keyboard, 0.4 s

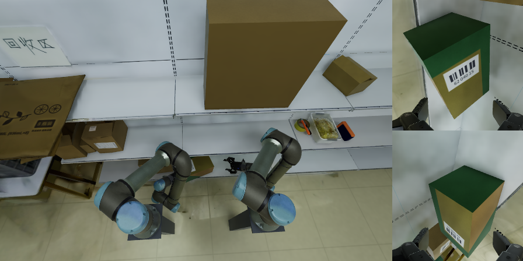R 244 1475 563, -78 55 31, 21 69 -69, 88. L -133 1447 477, 47 70 54, -10 -56 82, 88. Camera 1757, -1 85 53, 100 1 0

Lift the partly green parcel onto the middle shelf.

R> a3 f6 w5 L> a4 f7 w3
